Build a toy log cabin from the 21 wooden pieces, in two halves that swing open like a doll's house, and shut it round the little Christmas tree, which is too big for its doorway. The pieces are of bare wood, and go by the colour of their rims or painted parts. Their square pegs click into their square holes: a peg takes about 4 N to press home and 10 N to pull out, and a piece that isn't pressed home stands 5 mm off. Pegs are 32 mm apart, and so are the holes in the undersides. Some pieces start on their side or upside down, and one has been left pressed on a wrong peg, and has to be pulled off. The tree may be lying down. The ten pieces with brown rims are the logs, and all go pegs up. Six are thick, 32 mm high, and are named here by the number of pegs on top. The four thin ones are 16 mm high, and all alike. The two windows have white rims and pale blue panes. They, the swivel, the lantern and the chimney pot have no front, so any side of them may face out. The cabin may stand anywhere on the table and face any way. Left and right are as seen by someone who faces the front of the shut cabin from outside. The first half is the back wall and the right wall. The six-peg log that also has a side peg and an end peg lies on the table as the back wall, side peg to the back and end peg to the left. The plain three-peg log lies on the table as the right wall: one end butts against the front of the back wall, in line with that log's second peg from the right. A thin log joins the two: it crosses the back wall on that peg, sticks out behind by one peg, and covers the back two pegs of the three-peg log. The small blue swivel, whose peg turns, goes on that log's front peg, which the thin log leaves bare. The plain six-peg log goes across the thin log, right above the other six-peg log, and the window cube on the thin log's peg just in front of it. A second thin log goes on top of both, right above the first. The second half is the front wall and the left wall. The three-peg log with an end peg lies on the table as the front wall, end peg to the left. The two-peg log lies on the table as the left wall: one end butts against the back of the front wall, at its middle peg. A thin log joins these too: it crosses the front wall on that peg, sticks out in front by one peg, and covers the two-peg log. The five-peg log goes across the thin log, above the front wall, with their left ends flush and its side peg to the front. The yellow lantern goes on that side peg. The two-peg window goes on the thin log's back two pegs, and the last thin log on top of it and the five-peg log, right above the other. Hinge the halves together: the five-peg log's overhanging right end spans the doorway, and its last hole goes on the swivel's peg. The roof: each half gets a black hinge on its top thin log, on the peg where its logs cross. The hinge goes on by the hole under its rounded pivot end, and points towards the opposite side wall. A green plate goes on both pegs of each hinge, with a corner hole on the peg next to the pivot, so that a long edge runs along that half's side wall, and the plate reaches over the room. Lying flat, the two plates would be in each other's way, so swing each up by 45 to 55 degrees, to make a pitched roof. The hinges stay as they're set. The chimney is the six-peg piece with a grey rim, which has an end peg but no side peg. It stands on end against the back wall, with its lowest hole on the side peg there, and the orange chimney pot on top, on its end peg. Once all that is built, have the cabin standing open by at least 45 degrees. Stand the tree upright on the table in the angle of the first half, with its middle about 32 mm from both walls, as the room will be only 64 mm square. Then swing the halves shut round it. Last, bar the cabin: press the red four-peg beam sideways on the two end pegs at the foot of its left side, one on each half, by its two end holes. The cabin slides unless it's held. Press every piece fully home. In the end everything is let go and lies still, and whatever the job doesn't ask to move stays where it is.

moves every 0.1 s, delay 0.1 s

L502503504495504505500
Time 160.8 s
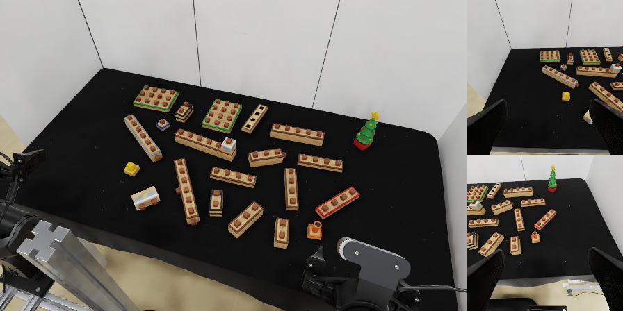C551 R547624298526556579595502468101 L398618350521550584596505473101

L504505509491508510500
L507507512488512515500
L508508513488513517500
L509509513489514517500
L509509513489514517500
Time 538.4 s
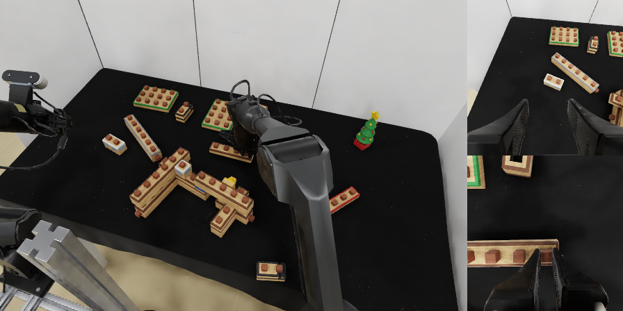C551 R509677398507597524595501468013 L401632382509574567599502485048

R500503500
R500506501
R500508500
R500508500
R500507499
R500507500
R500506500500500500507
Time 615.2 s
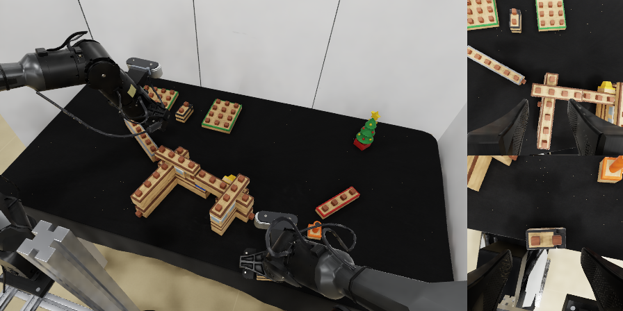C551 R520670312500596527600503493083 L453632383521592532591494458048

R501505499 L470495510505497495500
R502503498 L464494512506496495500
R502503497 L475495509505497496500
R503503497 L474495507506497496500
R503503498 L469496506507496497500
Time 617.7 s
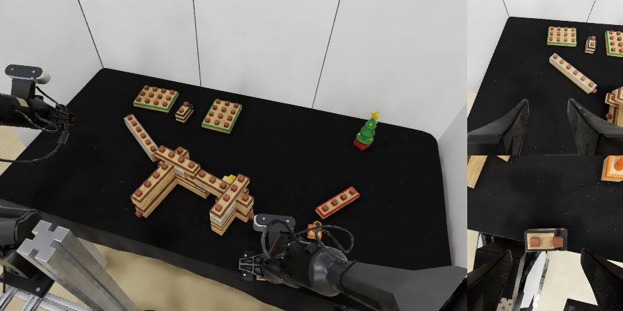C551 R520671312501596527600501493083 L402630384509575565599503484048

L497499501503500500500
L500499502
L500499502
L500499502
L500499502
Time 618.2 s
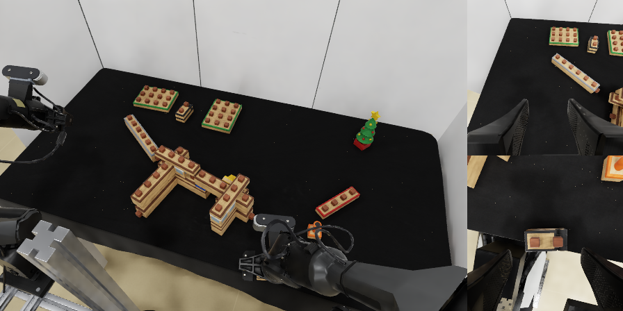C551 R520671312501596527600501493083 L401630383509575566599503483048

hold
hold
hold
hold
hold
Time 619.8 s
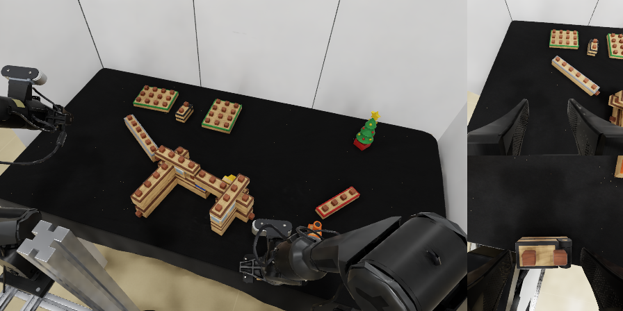C551 R521681314502596526600499494083 L401630384509573567599503484048

R500504501
R500502500
R500501499499501501460
R500501499499501501460
R500501499499501501460
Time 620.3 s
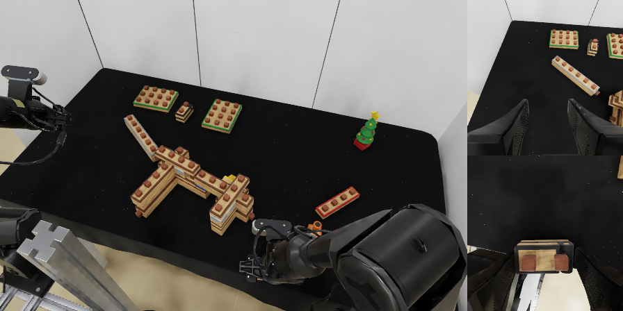C551 R521682315502596526600499495063 L401630384509573567599503484048

R500501499499501501460
R500501499499501501460
R500501499499501501460
hold
hold
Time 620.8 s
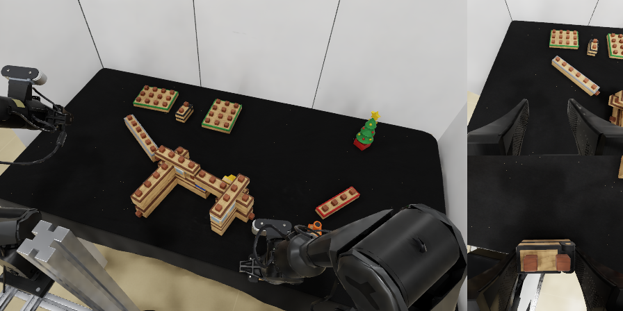C551 R521682315502597526600500495063 L401630384509573567599503484048

hold
hold
hold
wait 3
R502492503501502499490 L504495510498501500500
R505483507503503498490 L509489519496502500500
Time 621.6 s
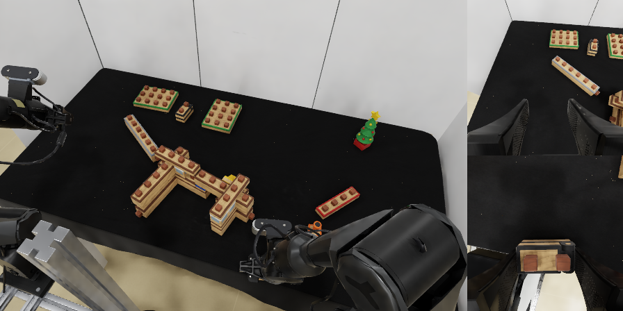C551 R521682315502597526600500495063 L401630384509573568599503484048

R502475511503503498490 L514485530495503500500
R498470513502504499490 L518488535493504501500
R495468512501503500490 L519490536492505501500
R496477508 L513494525493504501500
R492478513500504501490 L515499525493504502500
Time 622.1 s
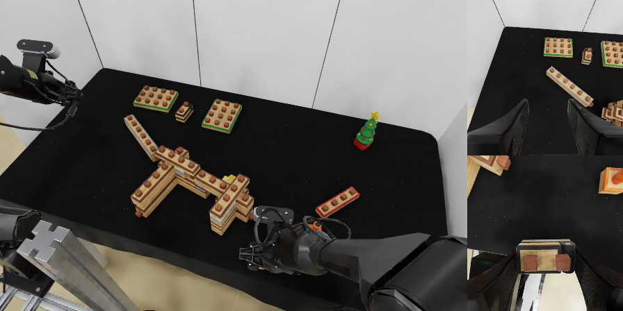C551 R521672318505596527599498490063 L407624398512578562598501480048

R487475519500506501490 L519500528493504502500
R482471525500507502490 L523501534492505502500
R486478519500505502490 L517502525493503502500
R486481519499506501490 L518505524493504502500
R486480522499507501490 L521507527493504502500
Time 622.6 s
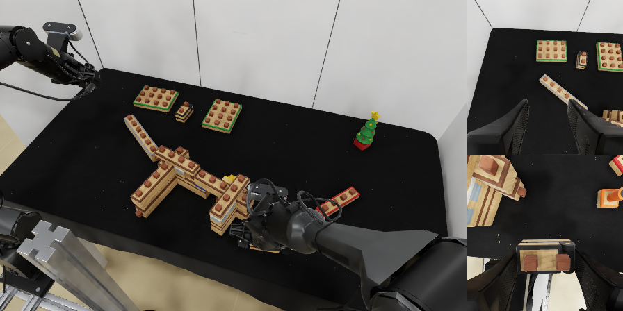C551 R516664326506596526598499482063 L414624410515582555597500475048

R483477527499508501490 L525509532492504503500
R486481520500507501490 L520508523494503502500
R486482521500508501490 L521511522494503503500
R486482524500509501490 L523514523494503503500
R483479529500511501490 L527517527493504503500
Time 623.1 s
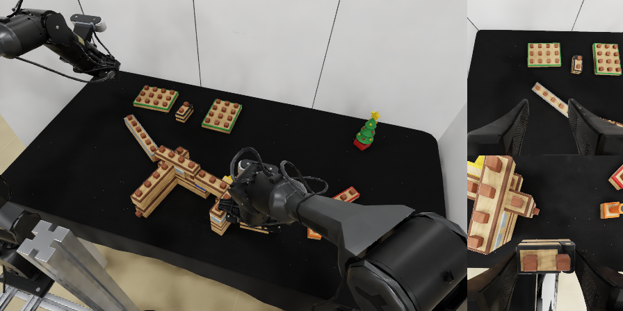C551 R510656338508596525596499472063 L425628423516586548595499470048

R486483522500508501490 L521514520494503503500
R487484522500509501490 L522516518494503503500
R485483524500510501490 L524519519494503503500
R482480529500512501490 L528523521494504504500
R486483522500510501490 L521519515495503504500
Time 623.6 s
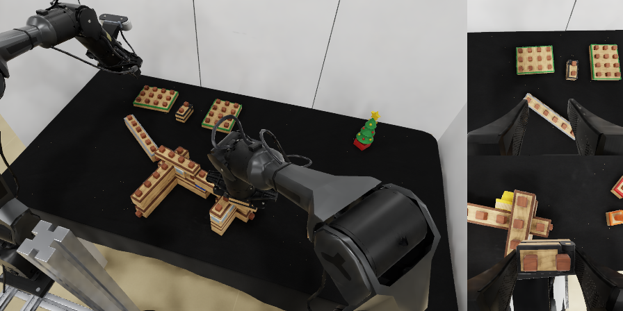C551 R504651349512596524592499460063 L434636432516590541594499466048

R486486521500510501490 L522521513494503504500
R484488524500512501490 L524523514494503504500
R481487529500513502490 L528528515494503504500
R485489521500510502490 L522523510495502503500
R491499511500507501490 L522525508495502504500
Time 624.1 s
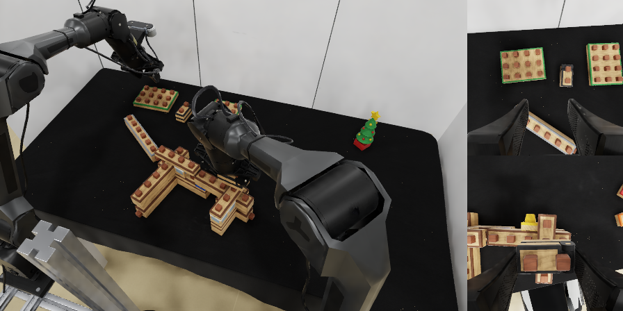C551 R498648359514597522586499449063 L444645438515593535593499462048

R496510504500504501490 L523527508495502504500
R498516502501503501490 L527531509495503504500
R498513502 L521525505496502504500
R498506503 L519527503496502504500
R498500503 L518527503496502504500
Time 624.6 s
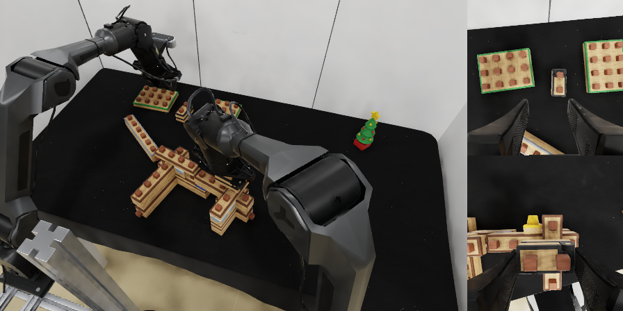C551 R497653358515597519584498446063 L452655442513594530592500460048

R499498503 L518527503496502504500
R499497503 L516525501496502504500
R499497502 L512519500497502503500
R499497502 L508516500498501503500
R500498502 L505514501
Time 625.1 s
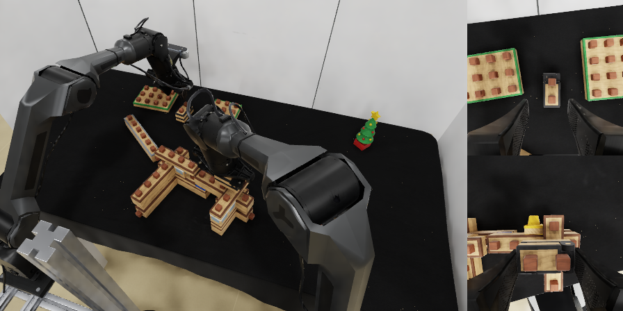C551 R497653359515597520584498446063 L458664443512596526591500458048

R500498501 L503513500
R500498501 L503512500
R500498500 L503510501
R500498500 L503510502
L504509502
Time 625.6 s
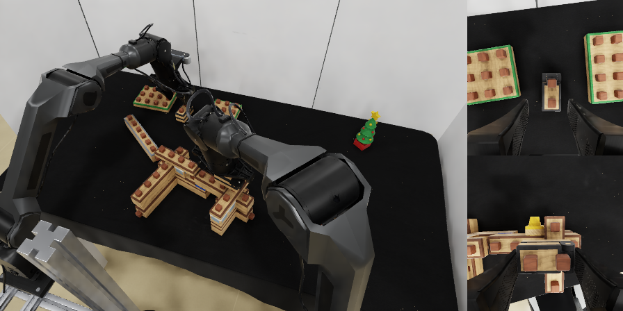C551 R497653359515597521584499446063 L458669443511596524591500458048

L504508502
L504505502
L503503501
L503501501
L503501501
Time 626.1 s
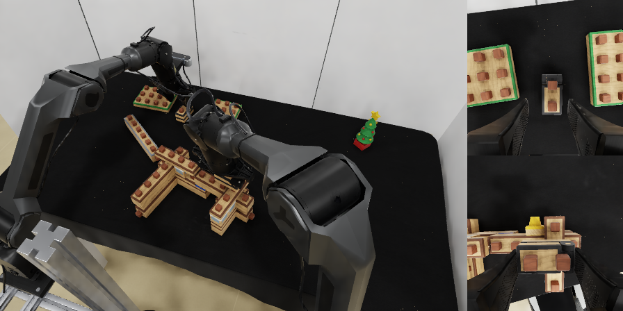C551 R497653359515597521584499446063 L458670444511596524591500458048

L503501501
L503501501
L503501500
hold
hold
hold
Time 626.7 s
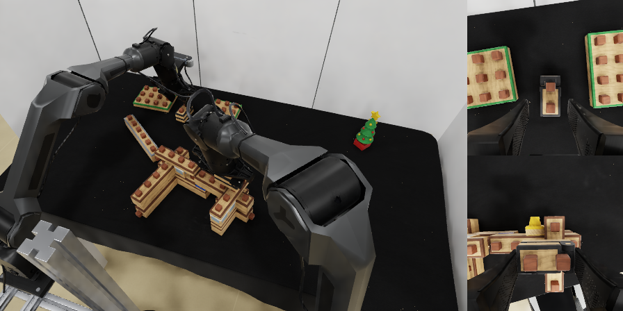C551 R497653359515597521584499446063 L459671444510596525591502458048

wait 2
R499502500
R498504501
R498505501
R499505501
R500505500
R500506500
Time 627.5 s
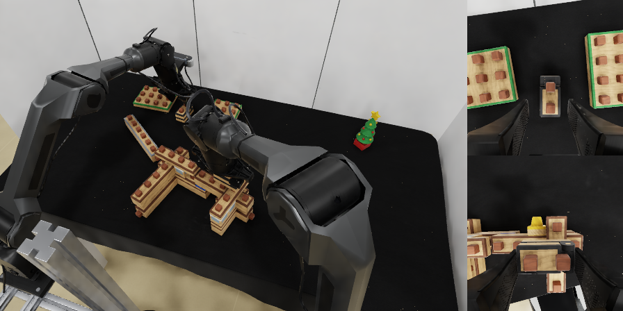C551 R497653359514596522584500446063 L459671444510596525591502458048

R500506500
R500505500
R501505500
R501504500
R501503500
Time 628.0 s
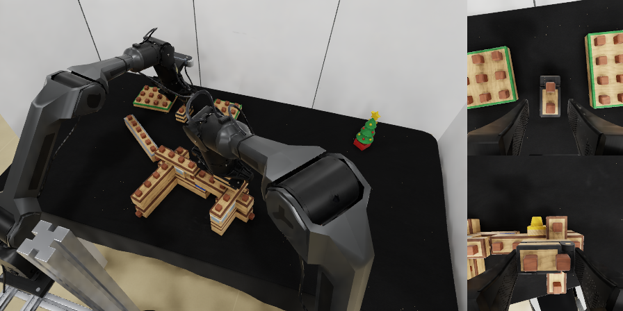C551 R497654359514597522584500446063 L459671444510596525591502458048

R500502500
R500502500
hold
R500502500
hold
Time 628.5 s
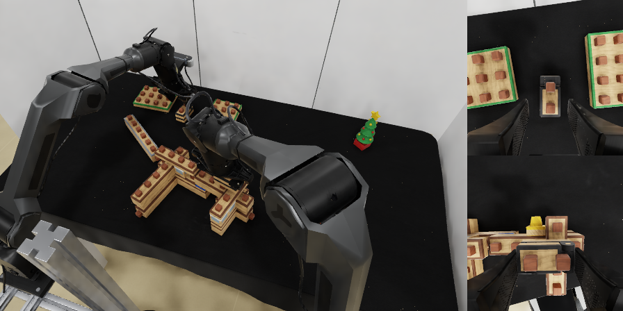C551 R497655359515597521584499446063 L459671444510596525591502458048

R500502500
R500502500
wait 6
R501501500
R500503500500501501490
R500507498499501501490
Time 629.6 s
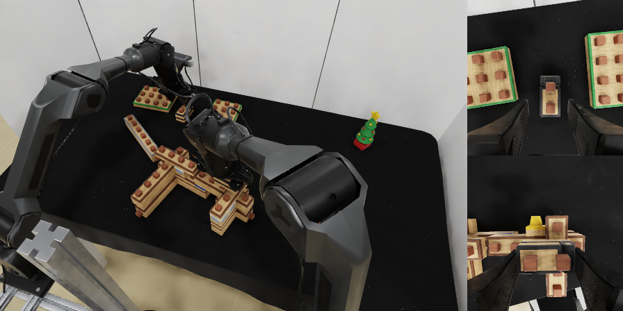C551 R497656359514597521584500446063 L459671444510596525591502458048

R500511496497501500490
R501516493495502500490
R501521490494502500490
R502525486492502499490
R503527484491503498490
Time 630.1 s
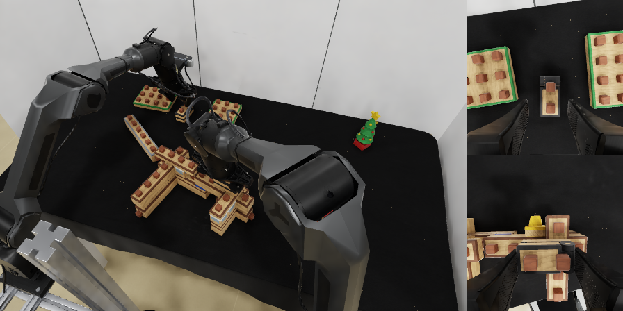C551 R497658359514597521584499446063 L459671444510596525591502458048

R503525484491503498490
R503524485491503498490
R503524485491503498490
R503524485491502498490
R502515490494502499490
R500507496498501500490
R500501498499500500490
R500496501501500500490
R500497501
R500498500
R500498501
R500498501
R500498501
R500498501
R500498500
R500498500
R500498501
R500498501
R500498500
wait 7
R500499501500500501517
R500499501500500501517
R499499500500499500514
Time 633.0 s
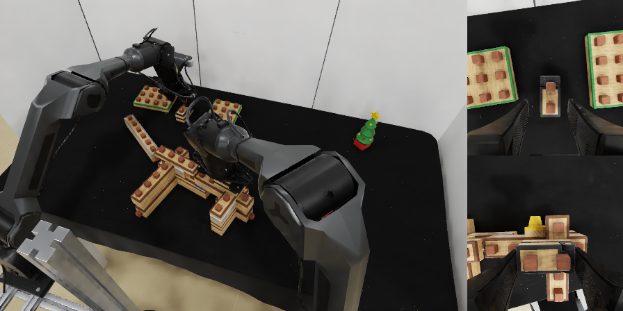C551 R497657359514597521584500445077 L459671444510596525591502458048

hold
hold
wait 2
L501509501
L502516501499501500500
L503520502
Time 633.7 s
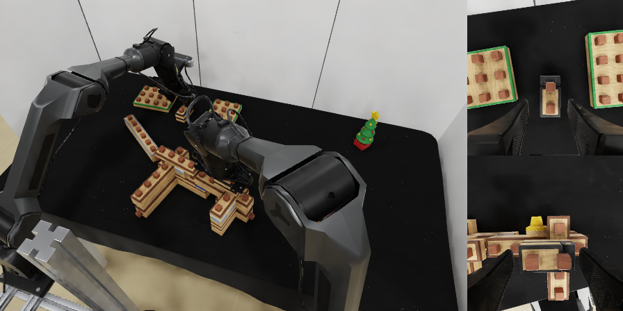C551 R497657359514597522584500445078 L459672444509597524591502458048

L504519503
L504514505
L504509506
L504507506
L504507506
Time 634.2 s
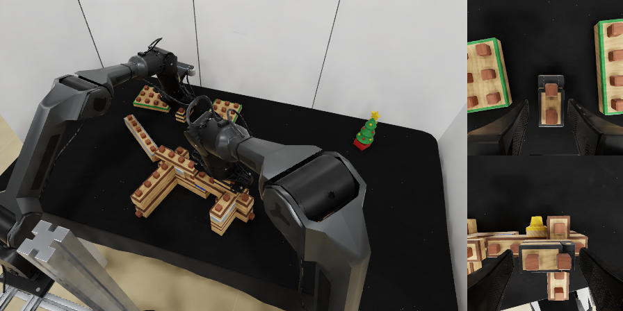C551 R497657359514597522584500445078 L459679444509597523591502458048

L503506506
L503505505
L503505505
L503502505
L502501505
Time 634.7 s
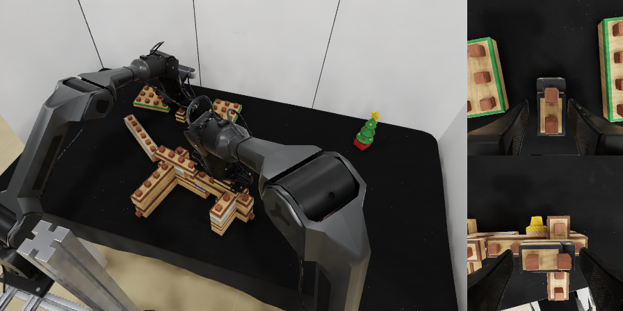C551 R497657359514597522584500445078 L460682444509597523591502458048

L502499504502500499460
L502499504502500499460
L502499504502500499467
L502499503501501499470
L502499503501501500470
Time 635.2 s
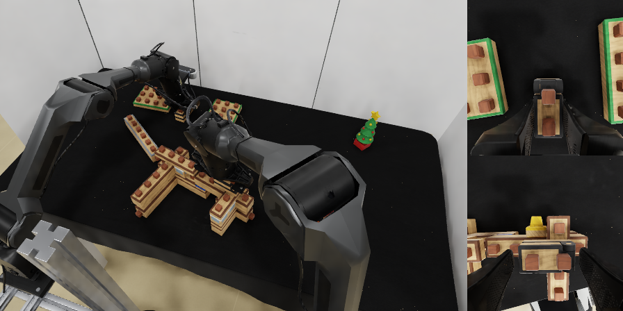C551 R497657359514597522584500445078 L460682445509597524590502457031

L501499502501500500470
hold
hold
hold
hold
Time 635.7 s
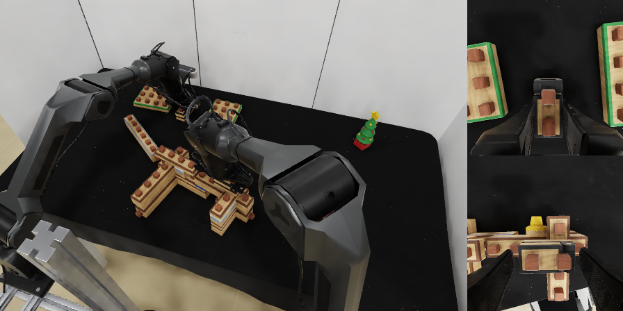C551 R497657360514597522584500445078 L460682446509597524590502457031

R498490499 L500489500
R497481498 L500478500
R499464495501500501500 L504461492
R501451491 L507448484499501500490
R513454492502499502500 L511449474
R524463494502498503500 L513457468500502500490
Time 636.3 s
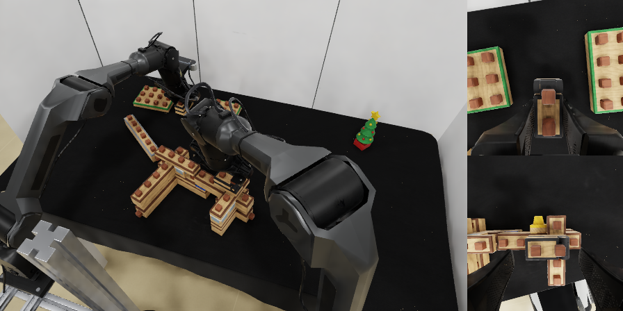C551 R497645359513596523584502446078 L462669443510596525590502456031

R532471496503498503500 L513468463
R526482496 L508482471
R528488495502499501500 L506484471498501501490
R533491494502499501500 L504483467
R540491495503498502500 L505480462499501500490
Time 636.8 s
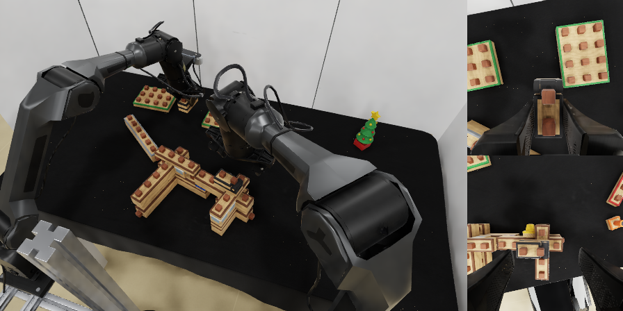C551 R508637358510596526585505448078 L467660430509597523589502454031

R528492497503498502500 L505483471
R527492497505498502500 L504484471
R530493495506498502500 L501484467500501499490
R537492493507498501500 L500483461
R527493495505498501500 L501487471
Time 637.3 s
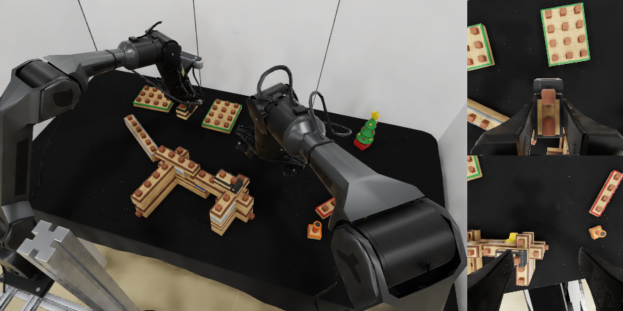C551 R524634356507595531586510450078 L468653415510597522587502451031

R527493493506498500500 L499488470501501500490
R530494491507499500500 L496488466501502500490
R536494488508499499500 L494488460
R526495492506499500500 L496490470
R525495490507498499500 L494491470500501499490
